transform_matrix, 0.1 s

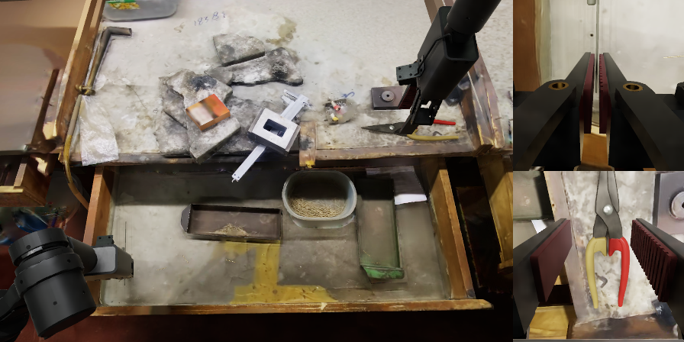R 656 -269 63, 6 0 -100, 100 -4 6, 47. L 364 283 -101, 11 12 -99, 17 -98 -11, 4. Camera 232 -34 656, 45 7 -89, 6 -100 -4
right matrix: 0.036 0.998 0.059 0.656 0.999 -0.036 -0.001 -0.269 0.001 0.059 -0.998 0.063; gripper: 0.047
left matrix: 0.980 0.170 0.107 0.364 0.156 -0.980 0.125 0.283 0.126 -0.105 -0.986 -0.101; gripper: 0.004

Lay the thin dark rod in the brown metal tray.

right matrix: 0.034 0.998 0.059 0.656 0.999 -0.034 -0.001 -0.269 0.001 0.059 -0.998 0.064; gripper: 0.048
left matrix: 0.979 0.171 0.109 0.365 0.157 -0.980 0.122 0.282 0.127 -0.102 -0.987 -0.099; gripper: 0.000
